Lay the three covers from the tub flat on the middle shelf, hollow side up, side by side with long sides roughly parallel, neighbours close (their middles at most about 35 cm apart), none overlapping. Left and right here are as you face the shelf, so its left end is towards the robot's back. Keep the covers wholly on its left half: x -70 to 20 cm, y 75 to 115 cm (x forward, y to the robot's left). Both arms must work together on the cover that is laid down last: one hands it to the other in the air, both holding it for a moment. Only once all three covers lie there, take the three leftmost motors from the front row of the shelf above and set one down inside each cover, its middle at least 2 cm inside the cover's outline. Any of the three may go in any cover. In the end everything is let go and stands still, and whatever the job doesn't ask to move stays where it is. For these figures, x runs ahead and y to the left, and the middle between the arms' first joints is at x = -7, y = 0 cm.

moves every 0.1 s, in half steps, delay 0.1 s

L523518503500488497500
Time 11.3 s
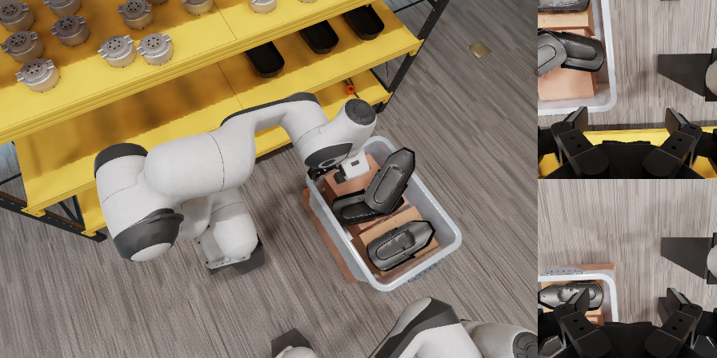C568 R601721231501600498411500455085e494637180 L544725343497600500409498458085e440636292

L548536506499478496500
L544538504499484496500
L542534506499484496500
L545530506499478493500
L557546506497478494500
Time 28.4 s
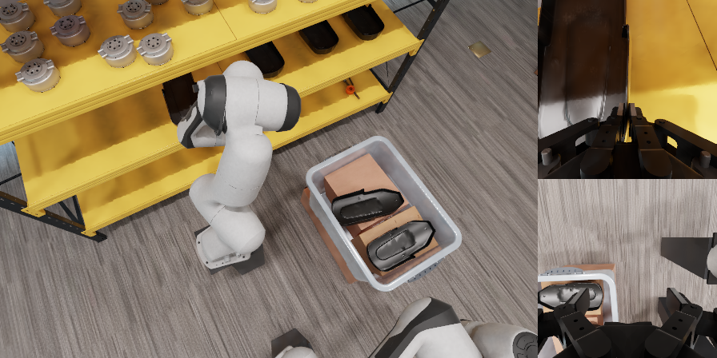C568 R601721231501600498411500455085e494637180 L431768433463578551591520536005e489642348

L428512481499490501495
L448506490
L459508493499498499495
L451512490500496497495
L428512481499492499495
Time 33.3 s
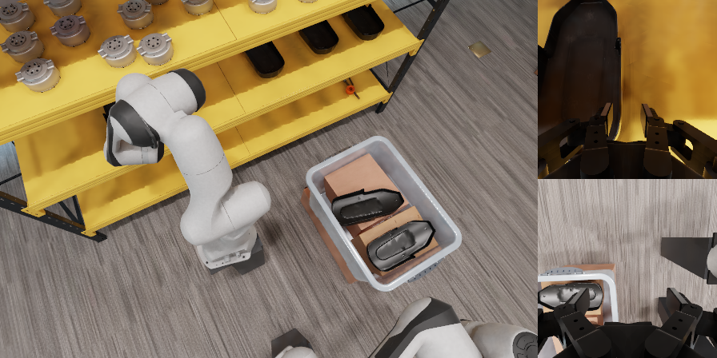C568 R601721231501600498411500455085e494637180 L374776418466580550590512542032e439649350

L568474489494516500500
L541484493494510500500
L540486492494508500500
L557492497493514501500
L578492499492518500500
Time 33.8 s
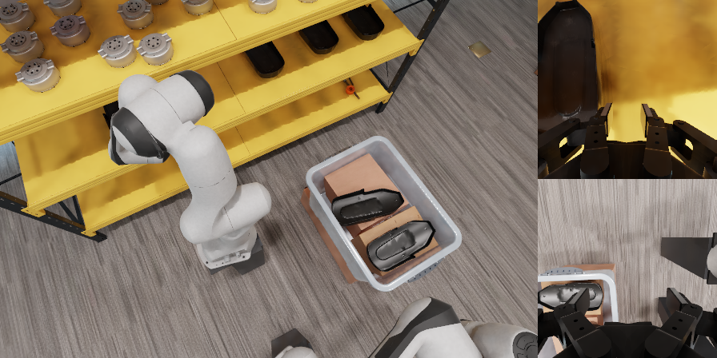C568 R601721231501600498411500455085e494637180 L388770416471582550594515531032e446640341

L548494497493510499500e516482470
L540496497494508500500
L554504497493514501500
L582506500492516500500
L550500499494508500500
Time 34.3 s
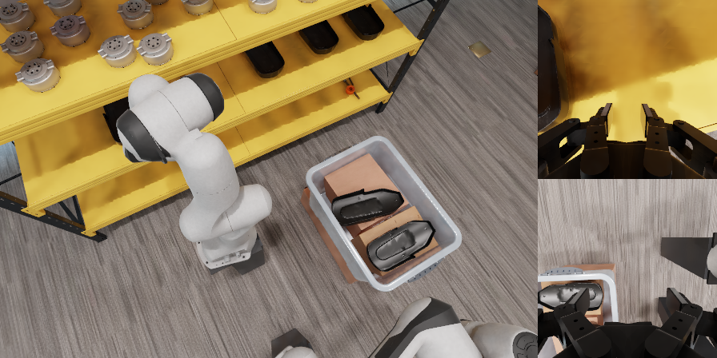C568 R601721231501600498411500455085e494637180 L404770416478585548597516517032e451637337

L538500496494508500500
L552508496492514500500
L576510500490516499500
L551504500494510500500
L542504497494510500500
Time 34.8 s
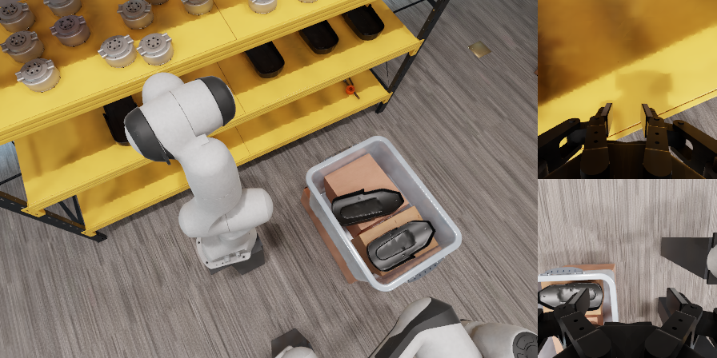C568 R601721231501600498411500455085e494637180 L419772417483588545599516506032e457635335

L552510493493514501500
L576512497492516500500
L551506500494510500500
L541506496494510500500
L547510493493514501500
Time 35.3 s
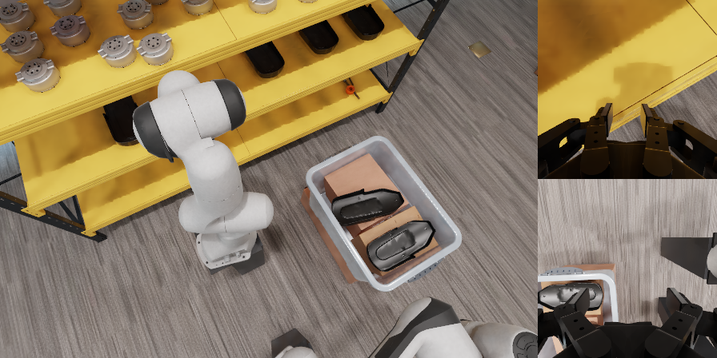C568 R601721231501600498411500455085e494637180 L433774417488590542598517494032e461634335

L575516493492516500500
L550508499496510499500
L541508496494510500500
L548512492493514501500
L576516492492518500500
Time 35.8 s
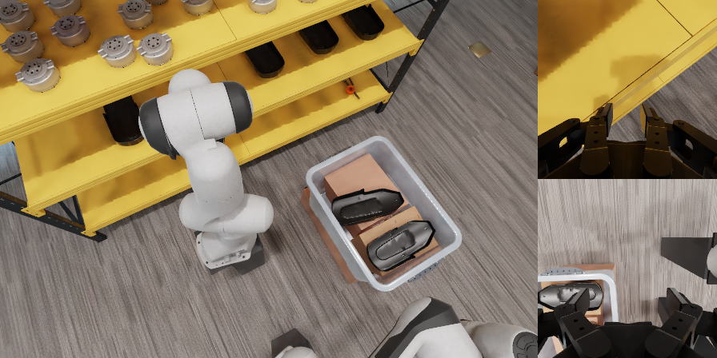C568 R601721231501600498411500455085e494637180 L446777415492592538597516481032e465634335

L551510494496510499500
L535510493494510500500
L551514492493516501500
L578520490492518500500
L548512494494510500500
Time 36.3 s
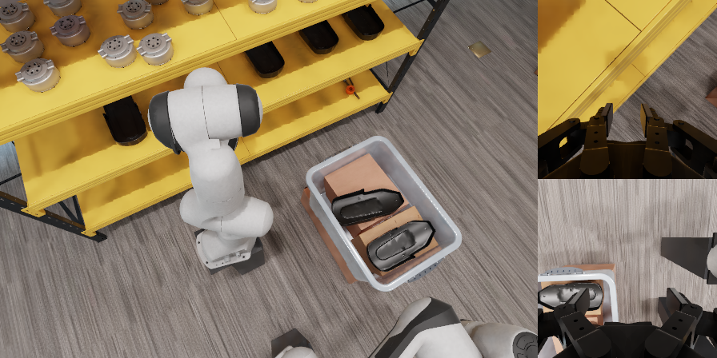C568 R601721231501600498411500455085e494637180 L462781414497594533593515467032e469634336

L538512493494510500500
L550512490494514500500
L574518486493518499500
L548514492494512500500
L540512492494512500500
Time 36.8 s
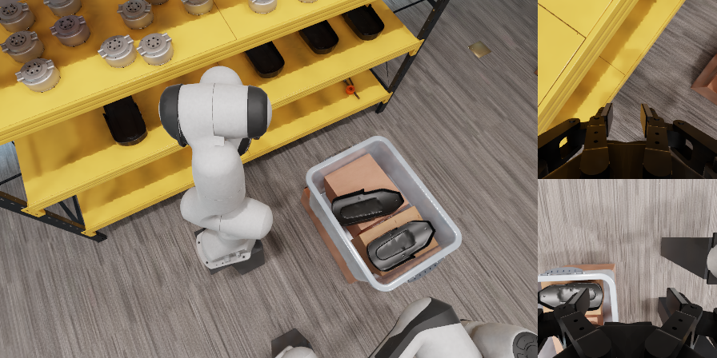C568 R601721231501600498411500455085e494637180 L477785411501596529588513455032e473635339

L551514489494516500500
L572520482493518499500
L547514490494512500500
L541512490494512500500
L550512485494518500500
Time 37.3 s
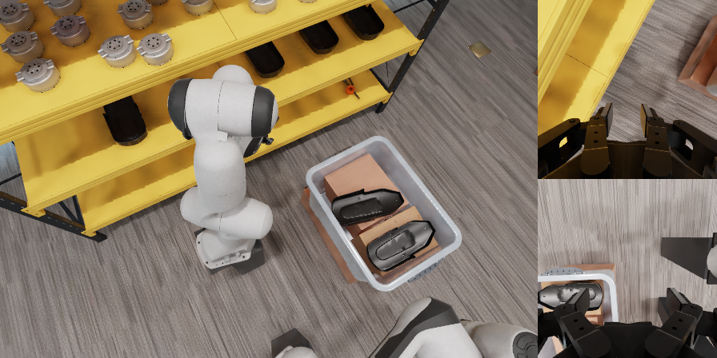C568 R601721231501600498411500455085e494637180 L490789408505597524582510443032e476637342

L568520478493520499500
L544514487494512500500
L538512487494512500500
L550512482496518499500
L569518473493520496500
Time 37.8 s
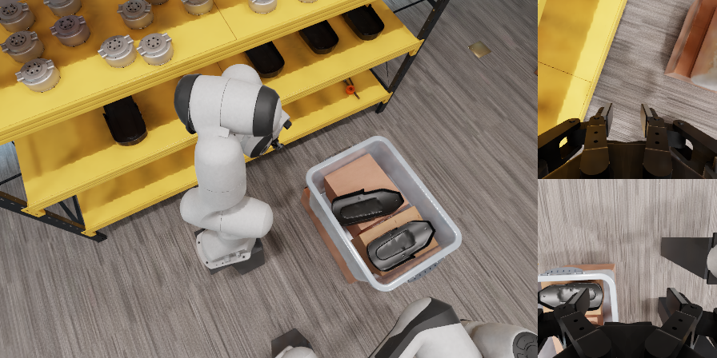C568 R601721231501600498411500455085e494637180 L503792403508598518572507431032e478638344

L544514485494512497500
L535512485496514499500
L545512477496520499500
L568518466493520496500
L542512483494512497500
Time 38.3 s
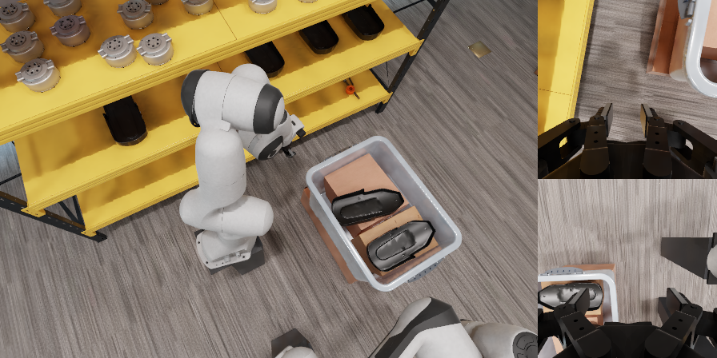C568 R601721231501600498411500455085e494637180 L518797397514598512560501420032e480641349

L533510482494512497500
L544512473494518494500
L564518462493522493500
L541512479496514496500
L535508479496512493500
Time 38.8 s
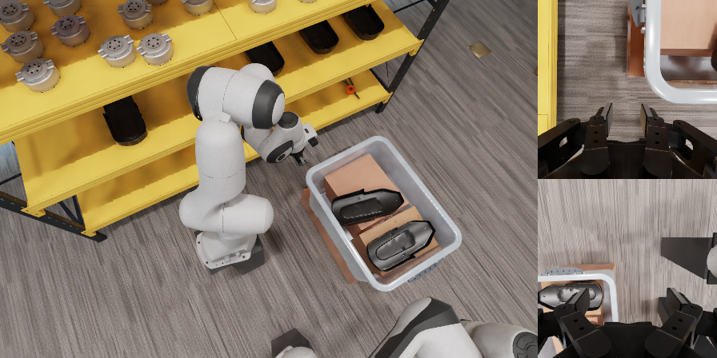C568 R601721231501600498411500455085e494637180 L530800390519598504548494412032e481645355

L544510468494516492500
L560518455492518489500
L538512476496510493500
L534506477497508492500
L541508468496512487500
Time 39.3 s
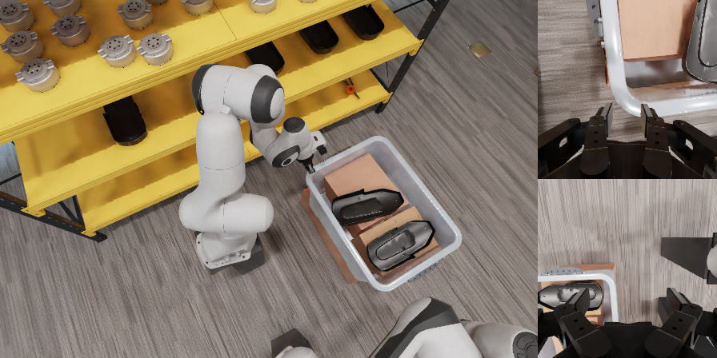C568 R601721231501600498411500455085e494637180 L541804382526597497537487408032e481650361

L560514452494514483500
L537510475496508487500
L534506477499506487500
L544506468499506484500
L555512456496506482500
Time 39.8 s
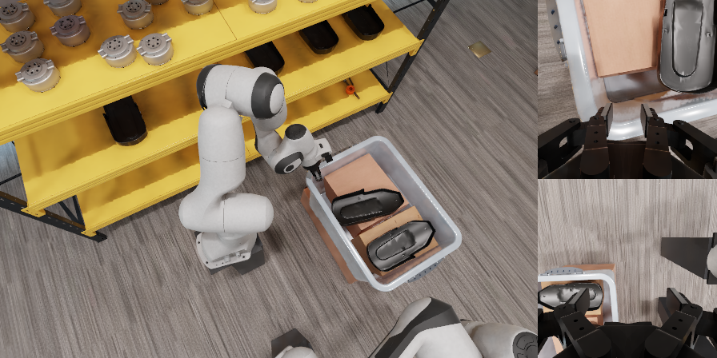C568 R601721231501600498411500455085e494637180 L552806373537592492527480406032e482656367

L541512470497504486500
L528506489500502489500
L523502489500500489500
L525504483499500490500
L520504489500500492500
